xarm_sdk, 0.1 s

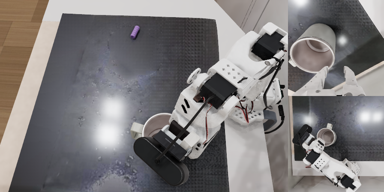R 125 150 131, 15 15 -98, -74 67 -1, 26. Camera 175 272 558, 6 -45 -89, -100 -8 -3
arm.set_servo_cartesian([125.3, 149.8, 131.1, -179.6, 12.0, -132.0])
arm.set_gripper_position(189)

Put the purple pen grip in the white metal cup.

arm.set_servo_cartesian([150.2, 136.9, 141.0, -180.1, 13.0, -138.9])
arm.set_gripper_position(223)
